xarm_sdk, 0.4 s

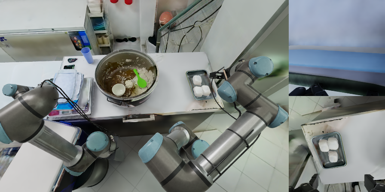R 372 -366 431, 47 -1 -88, 1 100 0, 87. L 342 815 80, 40 -7 -91, -91 -14 -39, 67. Camera -141 33 1090, 47 2 -88, 8 -100 2
right.set_servo_cartesian([371.8, -365.6, 431.1, -179.7, 28.3, 179.6])
right.set_gripper_position(847)
left.set_servo_cartesian([341.8, 814.9, 80.1, -156.8, -7.0, -84.4])
left.set_gripper_position(651)

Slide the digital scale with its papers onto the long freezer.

right.set_gripper_position(848)
left.set_servo_cartesian([346.6, 805.9, 96.2, -156.7, -7.6, -84.9])
left.set_gripper_position(639)
